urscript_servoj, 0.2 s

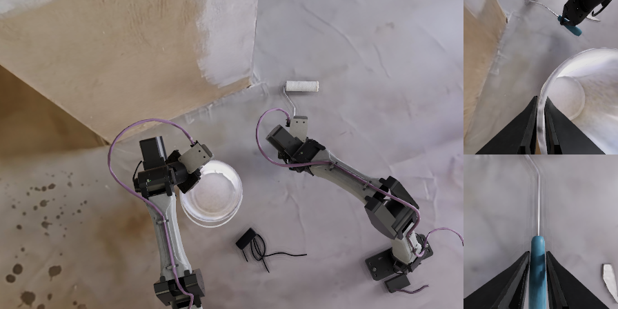R joints 25 127 92 -42 20 49, 448 -166 41, 34 -23 -91, -46 -89 5, 23. L joints -10 136 137 -79 31 61, 478 140 178, 8 -54 -84, -96 -26 7, 9. Camera 292 116 1273, 16 -7 -98, -40 -92 0
servoj([0.4388, 2.2113, 1.6009, -0.7280, 0.3575, 0.8614]) # right
rq_move(188) # right
servoj([-0.1663, 2.3815, 2.3879, -1.3730, 0.5385, 1.0568]) # left
rq_move(230) # left

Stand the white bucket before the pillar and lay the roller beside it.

servoj([0.4546, 2.1286, 1.6028, -0.7663, 0.3828, 0.8903]) # right
rq_move(255) # right
servoj([-0.1562, 2.3953, 2.4213, -1.4345, 0.5731, 1.0618]) # left
rq_move(255) # left
